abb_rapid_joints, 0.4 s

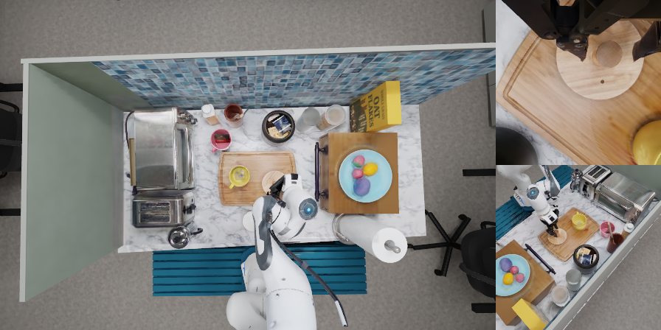R joints -6 -1 -10 -151 23 154 -75, 439 -102 84, 15 13 -98, -64 77 1, 60. Camera 509 24 1061, 4 2 -100, -3 -100 -2
MoveAbsJ [-5.7,-1.4,-9.8,-151.2,23.3,153.9,-75.0], vmax, fine, tool0;
g_MoveTo 59.5;

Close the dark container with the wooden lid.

MoveAbsJ [-5.6,-1.4,-9.7,-151.0,24.2,154.3,-76.0], vmax, fine, tool0;
g_MoveTo 7.0;
